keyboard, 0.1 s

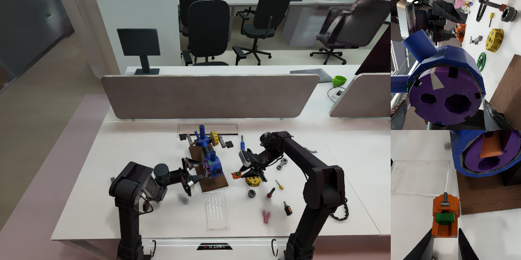R 211 757 423, -68 70 -20, -17 11 98, 25. L 39 752 441, 96 0 26, 7 97 -23, 77. Camera 890, 0 74 67, 100 0 0

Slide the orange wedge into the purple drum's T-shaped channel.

R> f4 w8 q1 j2 x25 L> x41
